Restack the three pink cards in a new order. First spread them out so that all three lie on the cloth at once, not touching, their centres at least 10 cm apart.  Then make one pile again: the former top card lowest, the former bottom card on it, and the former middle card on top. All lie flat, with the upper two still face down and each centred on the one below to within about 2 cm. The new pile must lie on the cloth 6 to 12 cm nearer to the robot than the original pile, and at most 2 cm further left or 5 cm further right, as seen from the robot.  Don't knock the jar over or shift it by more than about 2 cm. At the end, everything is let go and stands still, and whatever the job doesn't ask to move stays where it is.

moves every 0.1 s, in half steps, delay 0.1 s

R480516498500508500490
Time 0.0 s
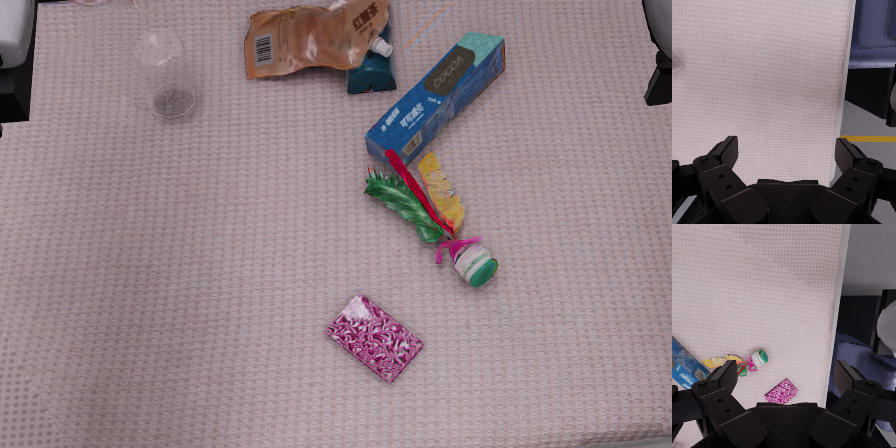C561 R565632340501600497516497401085e580547225 L440629329500600502511502401085e456547209

R460530494500516500490
R429556491502526500493
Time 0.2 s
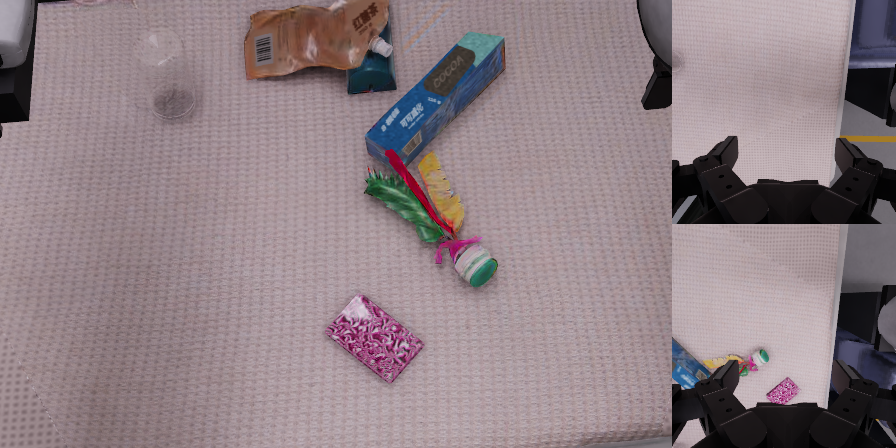C561 R563634340501600497512497401078e579547225 L440629329500600502511502401085e456547209

R412570492502534500500
R406580491502536500500
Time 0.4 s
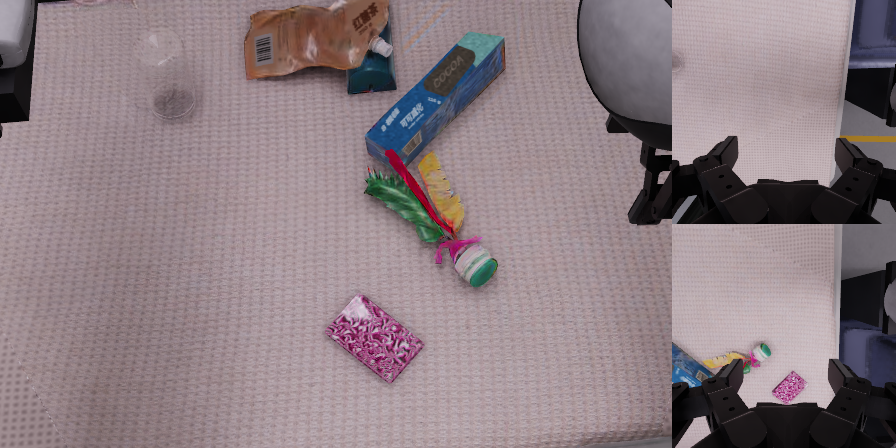C561 R553642338500600498497498400075e578545227 L440629329500600502511502401085e456547209

R410580491500534500500
R416580492502534500500
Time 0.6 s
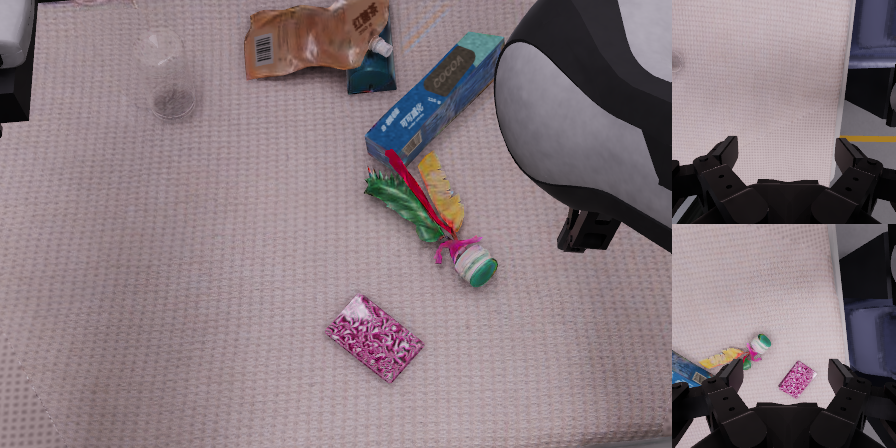C561 R546648337500600498488498401075e576544231 L440629329500600502511502401085e456547209

R418582492502536500500
R420588492502536500500
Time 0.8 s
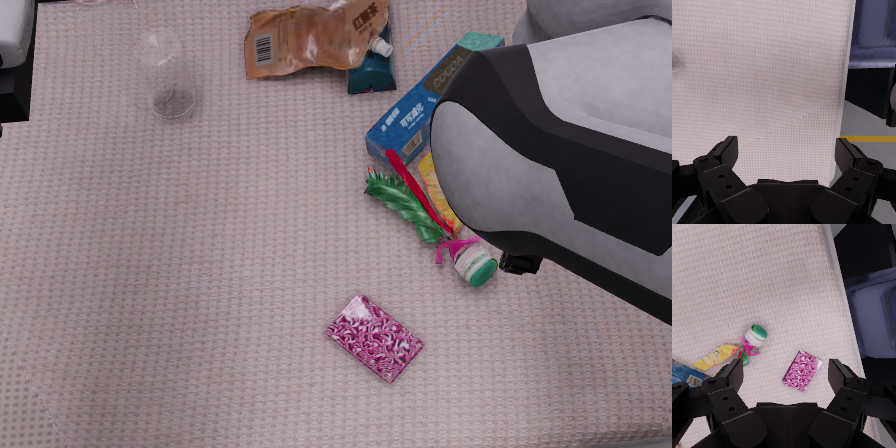C561 R537656336500600498475498403075e574542237 L440629329500600502511502401085e456547209

R424590493502536500500
R430594495502536500500
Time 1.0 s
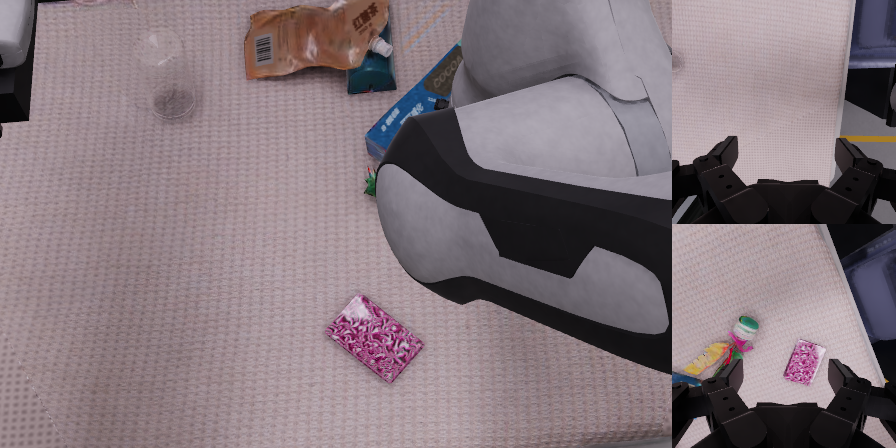C561 R529665335500600499462499408075e570540245 L440629329500600502511502401085e456547209

R434598496502534498500
R446600497500534498500
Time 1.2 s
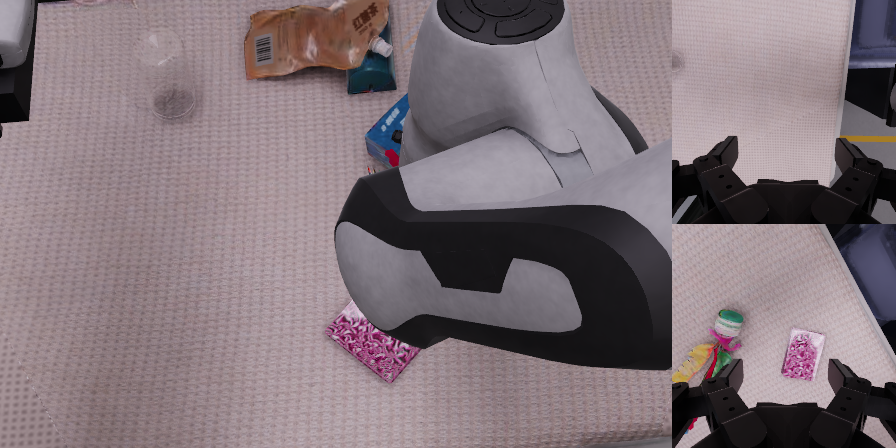C561 R522675334500600499450499413075e566539256 L440629329500600502511502401085e456547209

R452598499500534500500
R468578501502520500500
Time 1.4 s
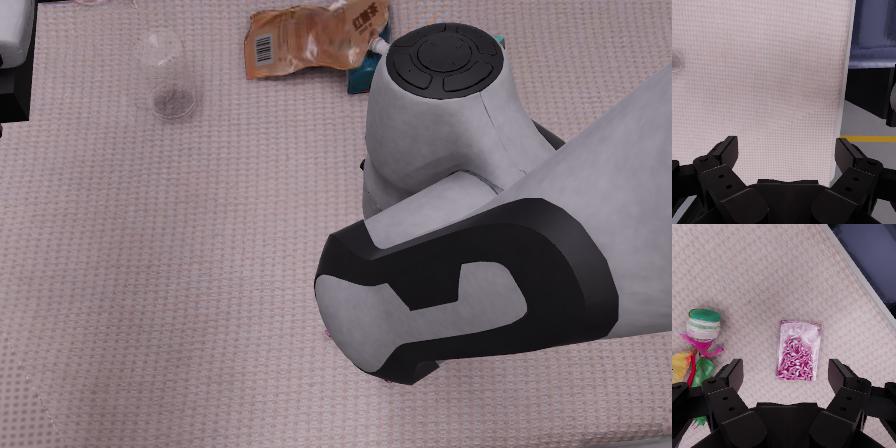C561 R517685333500600499439499421075e563540269 L440629329500600502511502401085e456547209

R478558504502508500500
R490534503
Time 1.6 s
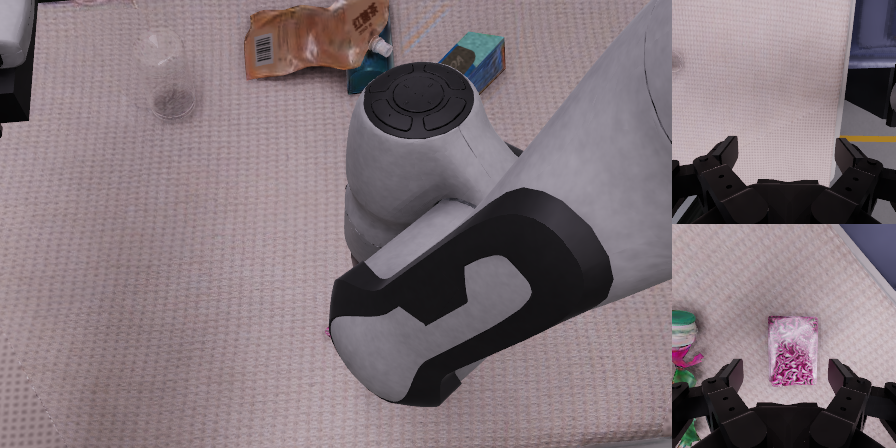C561 R514693333500600499435499424075e562542281 L440629329500600502511502401085e456547209

R492524503
R494512501
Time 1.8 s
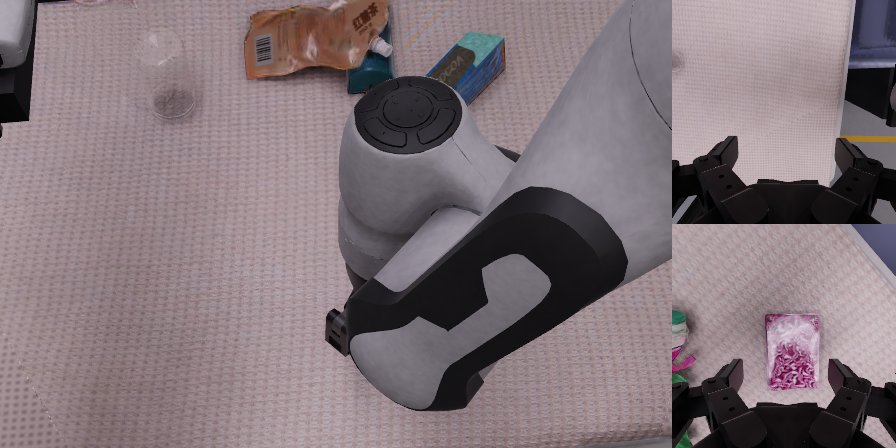C561 R513696333500600499434499425075e562544287 L440629329500600502511502401085e456547209

R496504502
R500500502
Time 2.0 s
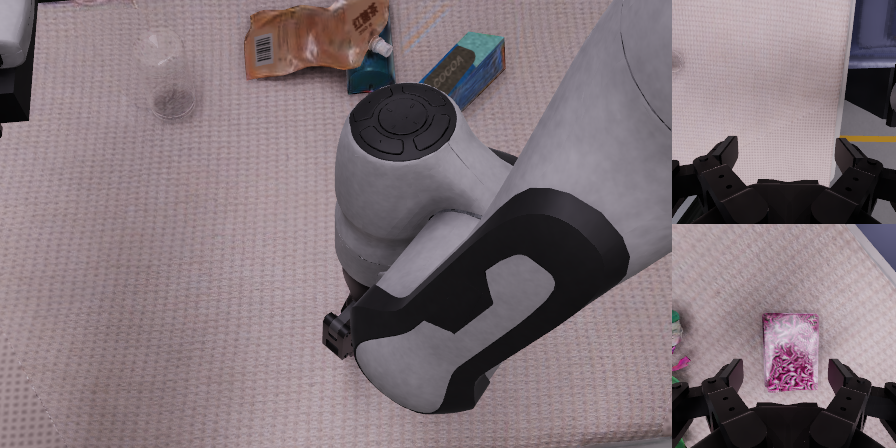C561 R512697333500600500434499425075e562544289 L440629329500600502511502401085e456547209

hold
hold
